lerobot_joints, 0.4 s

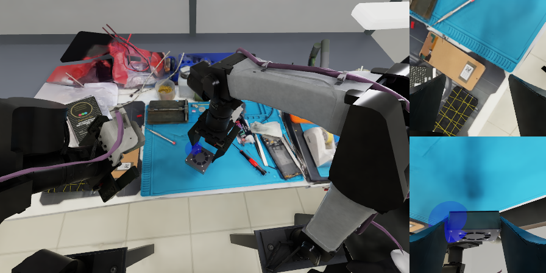R joints 33 113 85 -66 -8 71, 257 -48 65, -13 8 -99, -62 -78 1, 63. L joints -23 55 43 -39 18 36, 219 152 138, 44 -52 -73, -86 -47 -18, 86. Camera 56 4 543, 46 -11 -88, -11 -99 6
{"right_j1.pos": 32.9, "right_j2.pos": 112.7, "right_j3.pos": 85.5, "right_j4.pos": -66.2, "right_j5.pos": -7.7, "right_j6.pos": 70.9, "right_grip.pos": 72, "left_j1.pos": -23.0, "left_j2.pos": 54.5, "left_j3.pos": 43.1, "left_j4.pos": -38.9, "left_j5.pos": 18.1, "left_j6.pos": 36.2, "left_grip.pos": 99}

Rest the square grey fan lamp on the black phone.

{"right_j1.pos": 40.0, "right_j2.pos": 121.8, "right_j3.pos": 102.4, "right_j4.pos": -71.6, "right_j5.pos": -9.1, "right_j6.pos": 89.1, "right_grip.pos": 25, "left_j1.pos": -37.2, "left_j2.pos": 52.5, "left_j3.pos": 35.2, "left_j4.pos": -21.2, "left_j5.pos": 9.6, "left_j6.pos": 6.6, "left_grip.pos": 100}
